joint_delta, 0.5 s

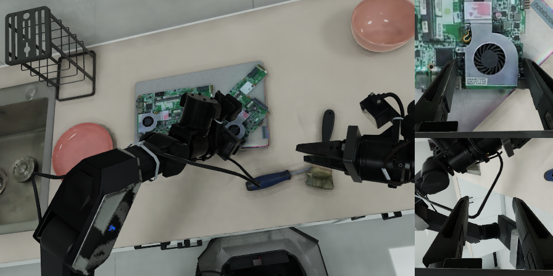R joints 16 83 -28 -30 43 63, 279 -139 199, 39 84 -37, -17 -33 -93, 40. L joints -39 133 -88 4 -4 15, 406 -10 38, 35 -45 -82, -79 -61 0, 65. Camera 143 -42 720, 36 12 -93, -15 -97 -18

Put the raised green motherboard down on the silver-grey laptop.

R500500500500500500501 L510472481553488518501
